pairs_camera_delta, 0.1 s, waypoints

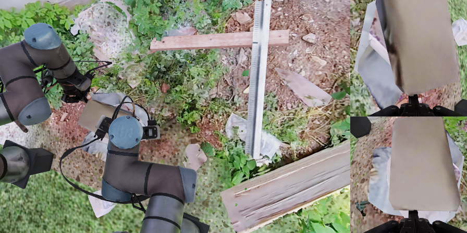R -169 69 805, -19 12 98, 42 -89 19, 0. L -345 -63 853, 2 49 87, -56 73 -39, 0. Camera 955, -17 -7 -98

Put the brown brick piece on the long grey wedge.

R: position x=+1 y=-1 z=+8 rotation rx=+0.4 ry=-1.4 rz=-1.1 | L: position x=+1 y=+4 z=+6 rotation rx=-0.1 ry=+0.1 rz=-0.8 grip=+1
